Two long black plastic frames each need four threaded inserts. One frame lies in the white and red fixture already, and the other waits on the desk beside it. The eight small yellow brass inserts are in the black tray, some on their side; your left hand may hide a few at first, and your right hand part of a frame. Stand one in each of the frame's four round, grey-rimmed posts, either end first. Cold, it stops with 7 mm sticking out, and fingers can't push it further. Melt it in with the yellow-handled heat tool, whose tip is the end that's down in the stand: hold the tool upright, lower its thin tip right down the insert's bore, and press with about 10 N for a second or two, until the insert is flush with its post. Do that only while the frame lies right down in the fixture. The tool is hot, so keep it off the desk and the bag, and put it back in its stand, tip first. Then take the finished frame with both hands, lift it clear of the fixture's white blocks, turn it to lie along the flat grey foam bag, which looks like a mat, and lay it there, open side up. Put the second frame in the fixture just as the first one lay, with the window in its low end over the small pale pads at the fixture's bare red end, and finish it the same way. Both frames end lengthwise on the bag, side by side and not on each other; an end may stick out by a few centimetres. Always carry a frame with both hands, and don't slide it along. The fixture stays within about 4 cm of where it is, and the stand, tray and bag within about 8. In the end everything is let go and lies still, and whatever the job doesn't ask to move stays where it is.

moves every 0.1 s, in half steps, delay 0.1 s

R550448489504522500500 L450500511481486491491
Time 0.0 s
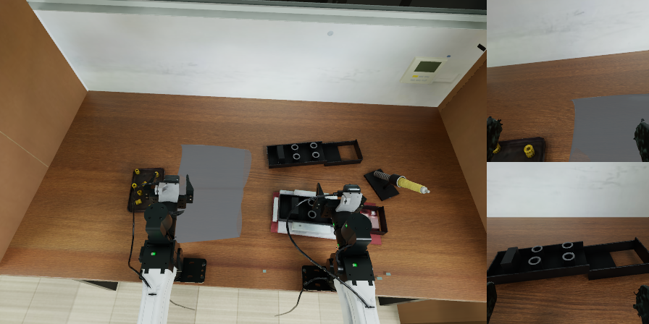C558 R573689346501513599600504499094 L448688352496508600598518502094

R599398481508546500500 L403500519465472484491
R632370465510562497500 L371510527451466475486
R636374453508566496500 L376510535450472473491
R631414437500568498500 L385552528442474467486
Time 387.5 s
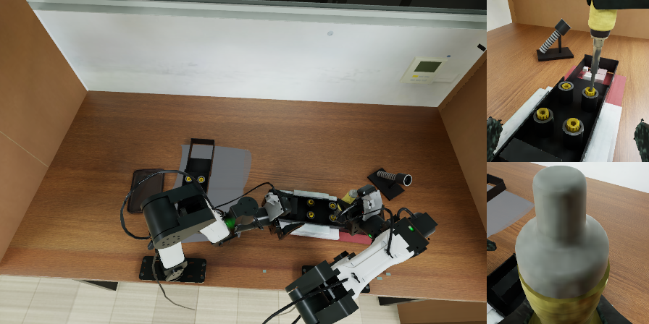C558 R574682331460539583590499544026 L545698327596512526526500403093

hold
R504504502498500500490
R508506504496500502490
R510510503494500504490
R510512503494500504490
R512514503492500504490
R514518503490502503490
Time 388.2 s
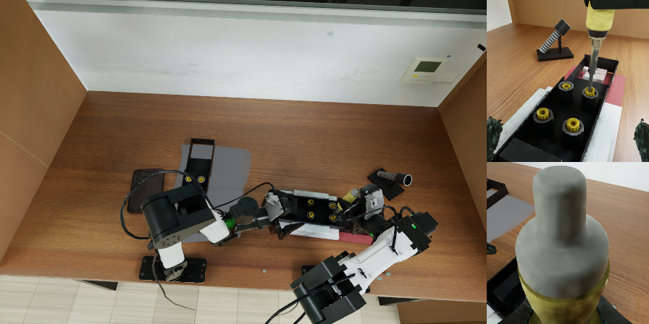C558 R575682332458537583590504544026 L545698327596512526526500403093

R512518501490502501490
R510518499490502499490
R508518498490500497490
R508518498490500495490
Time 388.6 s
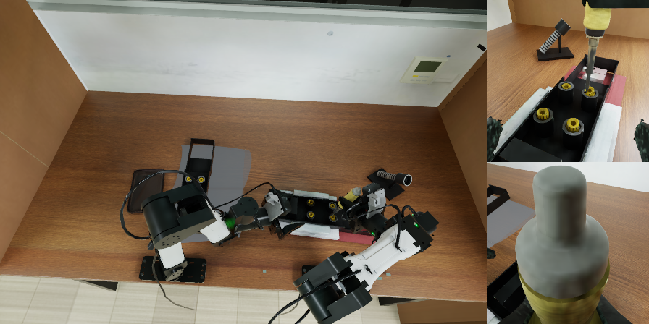C558 R576682333457535583590507544026 L545698327596512526526500403093

R508524496490500495490
R510532495490502495490
R508540492491502490490
R501546486493504486490
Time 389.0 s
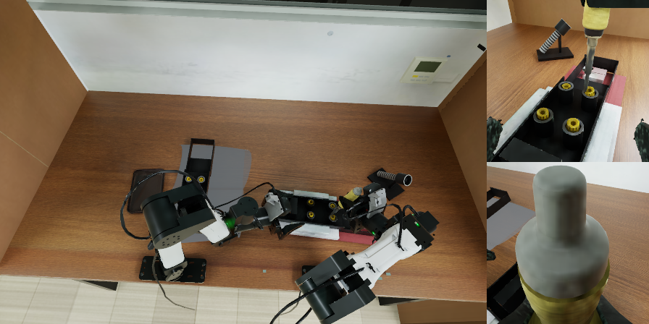C558 R576683333457535583590507544026 L545698327596512526526500403093

R497548484495504484490
R495552482497502484490
R497560484491502486490
R499570484487500489490
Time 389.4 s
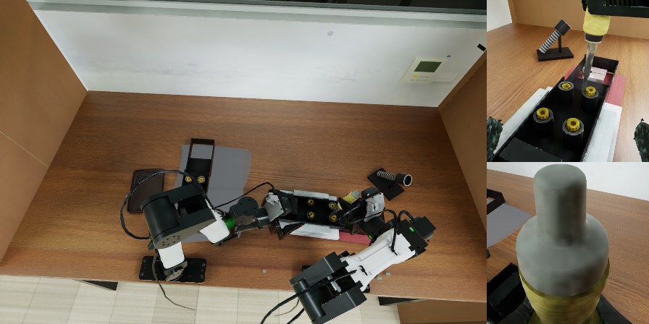C558 R576683333459529587591502542026 L545698327596512526526500403093

R501574484479500489490
R507552488483500489490
R510534491489500487490
R510524493491500486490
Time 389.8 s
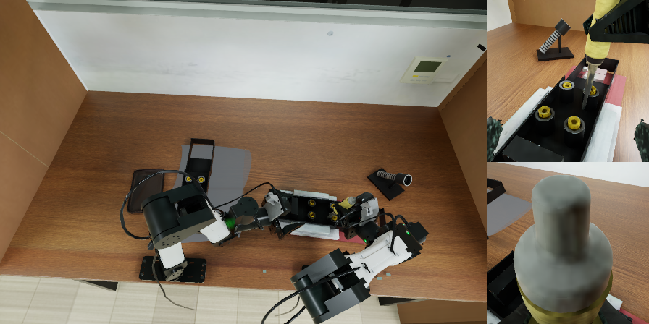C558 R575690331459533585591505542026 L545698327596512526526500403093

R508524494491500486490
R508526494491500486490
R508526494491500486490
R508526494491500486490
R508526494491500486490
R508528494491500486490
R508528494491500486490
R506528492489500489490
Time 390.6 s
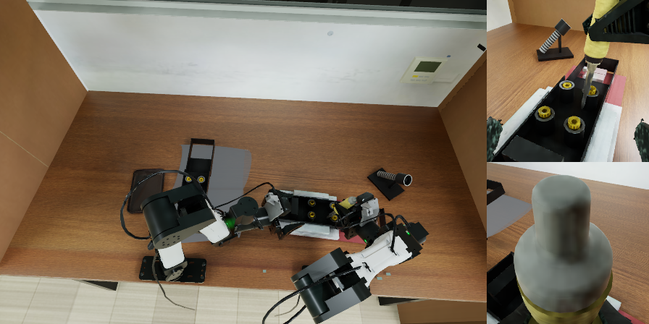C558 R575690331459532585591504542026 L545698327596512526526500403093

R506528492489500489490
R506530492489500489490
R506530492487500489490
R506530492487500489490
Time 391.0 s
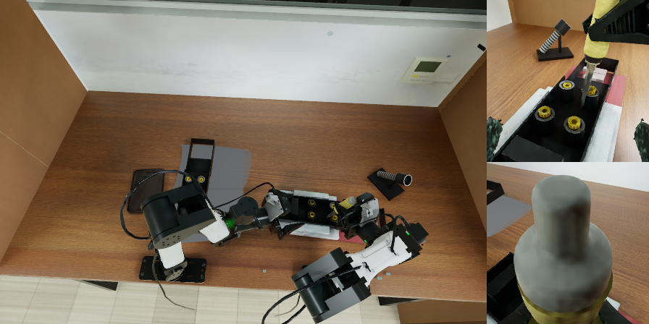C558 R575690331459532586591503542026 L545698327596512526526500403093

R506530492487500489490
R506530492487500489490
R506530492487500489490
R506530492487500489490
R506530492487500489490
R506530492487500489490
R506530492487500489490
R506530492487500489490
R506530492487500491490
R506530492487500489490
R506530492487500489490
R506530492485500491490
R506530492485500491490
R506530492485500491490
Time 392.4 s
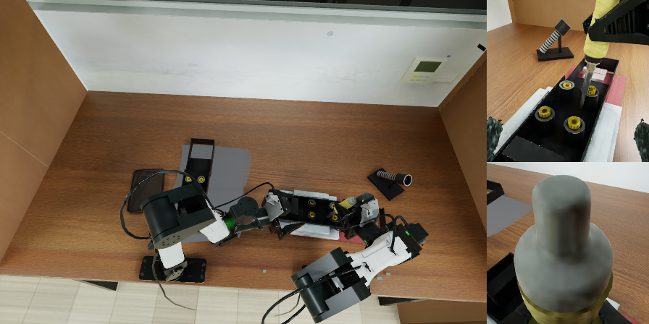C558 R575690331459531586591503542026 L545698327596512526526500403093

R506530492485500491490
R506530492485500491490
R506530492485500491490
R506530492485500491490
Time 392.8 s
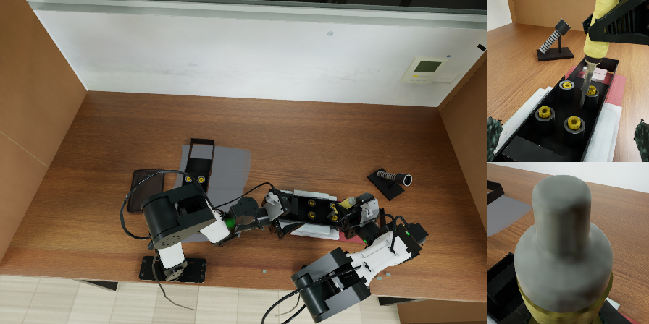C558 R575690331459531586591503542026 L545698327596512526526500403093

R506530492485500491490
R506530492485500491490
R506530492485500491490
R506530492485500491490
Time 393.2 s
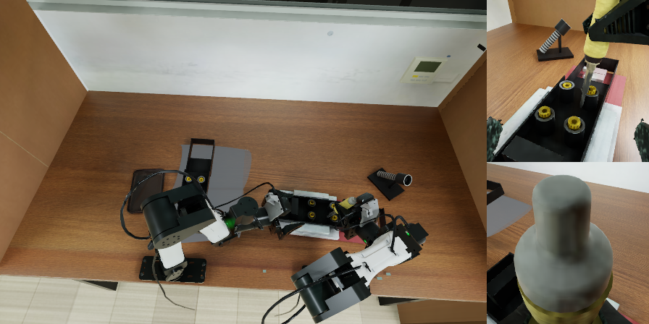C558 R575690331459531586591503542026 L545698327596512526526500403093

R506530492485500491490
R502512500487500489490
R501492510489500487490
R499476512489502487490
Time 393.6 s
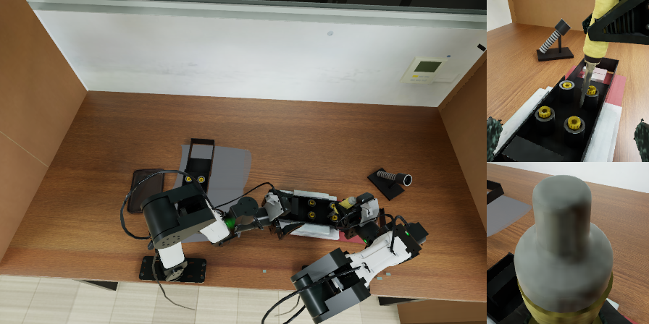C558 R575690332459533585590499544026 L545698327596512526526500403093

R497460512490506495490
R498450508490506505490
R500442506492506508490
R498436504498504508490
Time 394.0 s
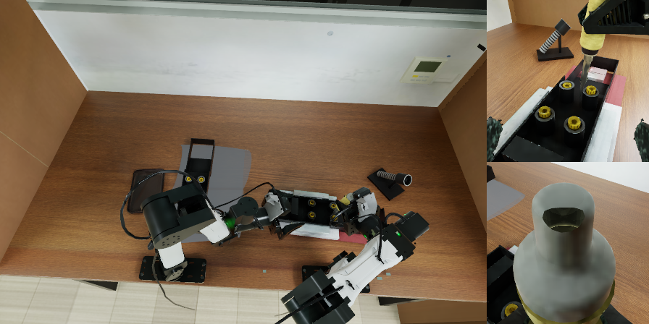C558 R576687333465540584591493541026 L545698327596512526526500403093

R494430504502500508490
R486440501501498512490
R482452499499498516490
R484464501501498516490
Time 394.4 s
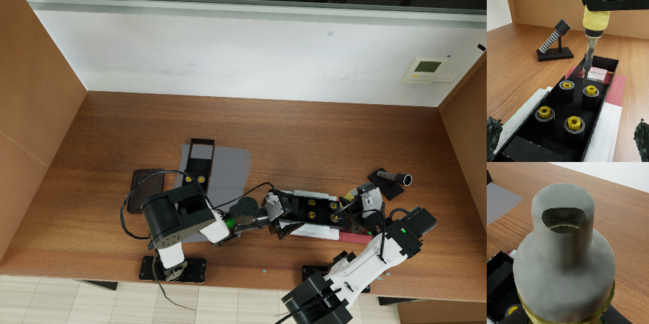C558 R576682333465543584592496540026 L545698327596512526526500403093

R486466503505496512490
R488466505505496510490
R488466505507496510490
R488466505506496508490
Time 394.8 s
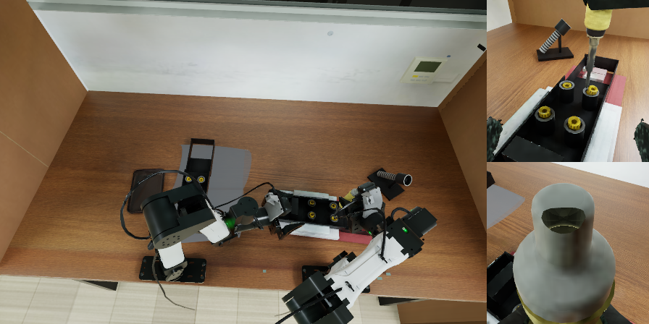C558 R576682333465543583592498540026 L545698327596512526526500403093

R488466505506496508490
R488472505506496508490
R490480503506498508490
R492486500504498506490
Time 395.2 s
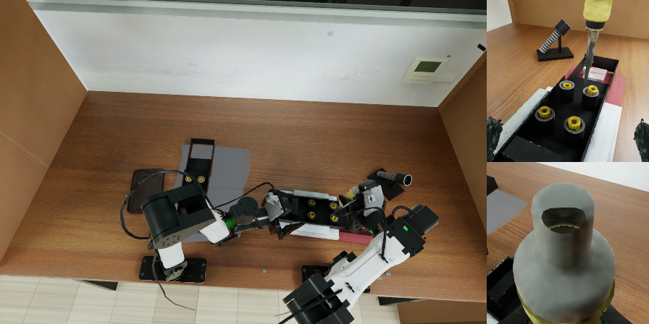C558 R575679333463541583591499541026 L545698327596512526526500403093

R496490500
R498494500
hold
hold
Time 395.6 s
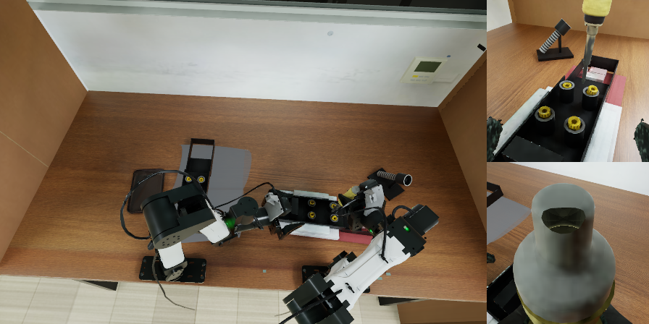C558 R574678333462539584591501541026 L545698327596512526526500403093

hold
R498502494499500490490
R495504488501500482490
R495504484501500474490
R499508482500500468490
